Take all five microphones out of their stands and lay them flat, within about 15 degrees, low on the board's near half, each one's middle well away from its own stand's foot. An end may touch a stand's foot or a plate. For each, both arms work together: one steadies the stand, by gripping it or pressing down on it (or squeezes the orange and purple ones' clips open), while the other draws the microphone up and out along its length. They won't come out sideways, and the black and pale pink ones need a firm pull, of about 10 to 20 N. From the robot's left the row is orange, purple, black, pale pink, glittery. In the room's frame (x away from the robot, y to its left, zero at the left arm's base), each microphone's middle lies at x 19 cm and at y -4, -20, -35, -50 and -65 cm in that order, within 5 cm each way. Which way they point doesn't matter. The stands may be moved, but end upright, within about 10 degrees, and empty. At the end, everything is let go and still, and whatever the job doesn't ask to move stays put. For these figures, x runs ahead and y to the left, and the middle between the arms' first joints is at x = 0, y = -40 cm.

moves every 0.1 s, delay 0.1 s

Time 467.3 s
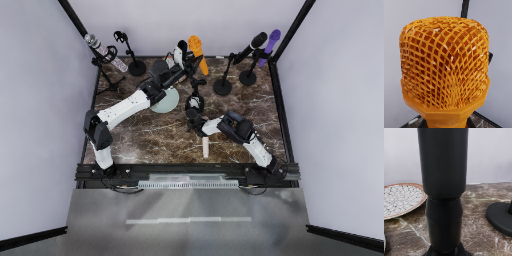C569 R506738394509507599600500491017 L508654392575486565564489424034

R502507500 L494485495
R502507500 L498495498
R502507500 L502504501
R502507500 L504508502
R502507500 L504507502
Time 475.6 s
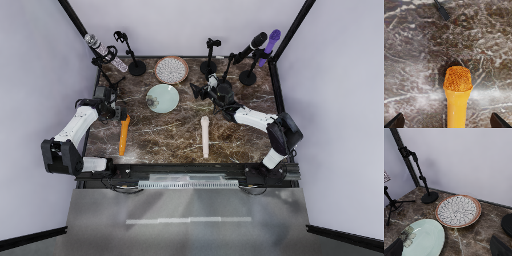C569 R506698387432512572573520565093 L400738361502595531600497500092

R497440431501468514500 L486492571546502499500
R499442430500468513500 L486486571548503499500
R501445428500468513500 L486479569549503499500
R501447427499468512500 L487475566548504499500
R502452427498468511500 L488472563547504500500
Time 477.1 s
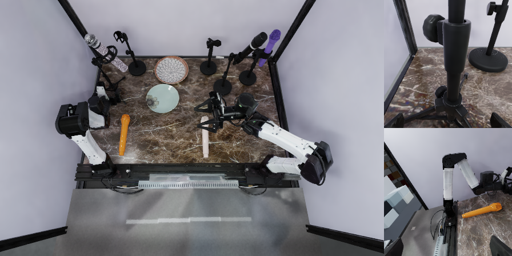C569 R503674329401502487489540591093 L382740407500521598600501500092

R506478504501504505500 L507478514512504499500
R505479504502504505500 L508481507509504499500
R504482505502503505500 L508481506509503499500
R502487506502503504500 L508482506509503499500
R500490506502503503500 L508482506509503499500
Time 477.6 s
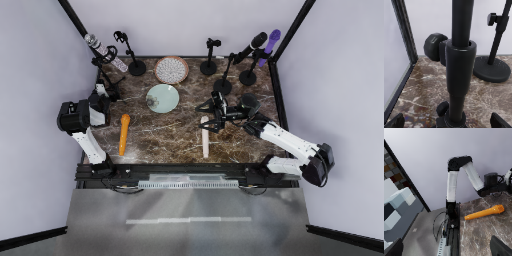C569 R504670328401499487488540591093 L381739409500518598600501500092

R500492505502503502500 L507483505508503499500
R500494504502502501500 L505487504506503499500
R500498503 L504491502504502499500
L502496501
R500502501
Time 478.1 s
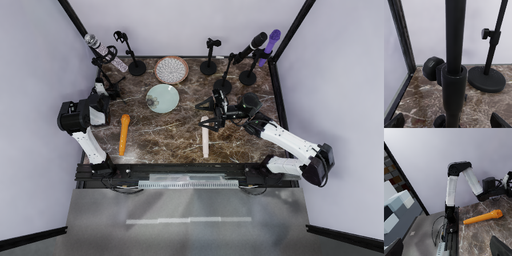C569 R504668329401497489489539592093 L382734411503510599600500497092

R500503501 L500502500
R500502500 L500503500
R500502500 L499502500
R500502500 L499502500
R500502500 L499502500
R500502500 L499502500
R500502500 L499502500
R500502500 L499502500
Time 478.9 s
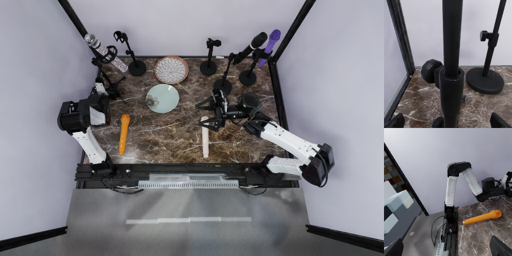C569 R504668329401497489489538592093 L383734411503510599600500497092

R500502500 L499502500
R500502500 L500502500
L500502500
L500502500
hold
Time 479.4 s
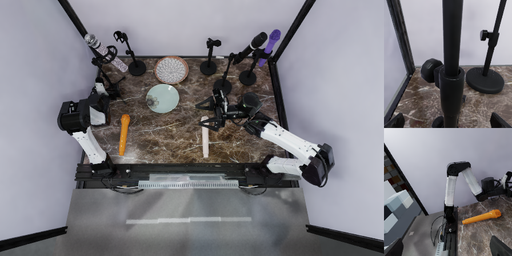C569 R504668329401497490489538592093 L383735411503511599600500497092

hold
hold
L499500500500500500460
L499500500500500500460
L499500500500500500460
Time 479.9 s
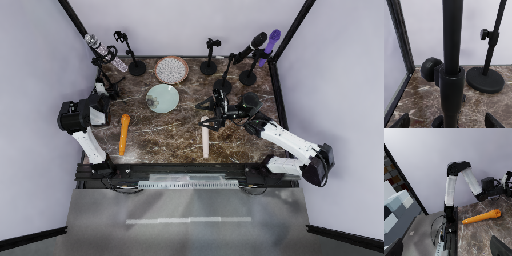C569 R504668329401497490489538592093 L383735411503511599600500497054

L500500500500500500460
L500500500500500500460
L500500500500500500468
L499500500500499500486
L499500500500499500486
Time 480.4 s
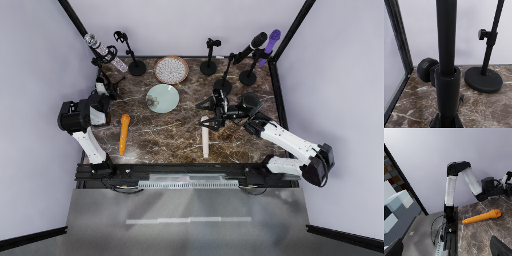C569 R504668330401497490489538592093 L383735411504511599600500496014

L500500500500500500486
L499451501513500502490
L500402503527500504490
L504377499530501505490
L509355494534503506490
L526354484535509506490
L542361475536516506490
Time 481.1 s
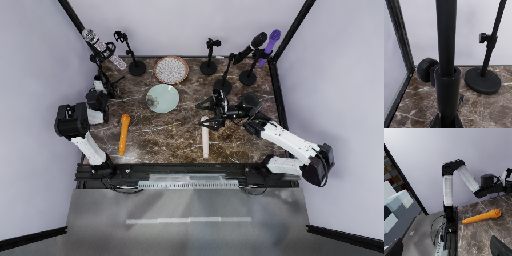C569 R504668330401497490489538592093 L384725410504512599600500496014

L563383463533524506490
L577410451528530506490
L582433441522533505490
L582443438520535505490
L578443437521535504490
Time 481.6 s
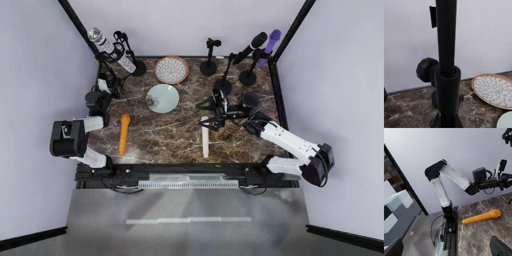C569 R504668330401497490489538592093 L409711397534505594594502466014

L575439436523535502490
L573439434525535501490
L572441432525535499490
L572446430524536498490
L570450430522537497490
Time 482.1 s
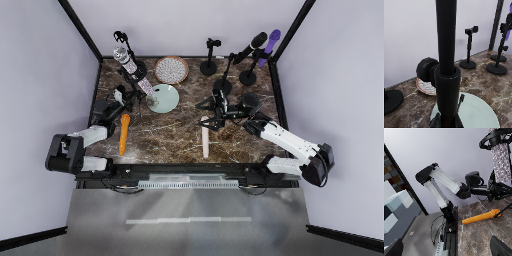C569 R504668330401497490489538592093 L437710377569506573573502431014

L566452429522536496490
L563453428521536495490
L561456428521536493490
L560459428520536492490
L554469440519535491490
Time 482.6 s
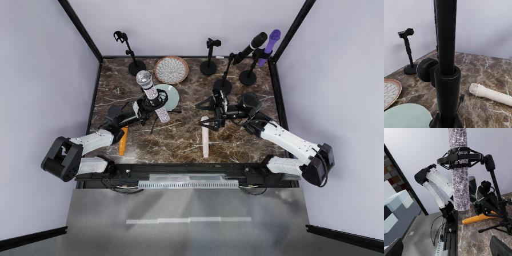C569 R504668330401497490489538592093 L463710353593506536536503407014

L549479452518534491490
R488498500 L539492473518530491490
R476495501 L532495489519526489490
R458491499500501501500 L522487497522520485490
R446487497 L515481497524516483490
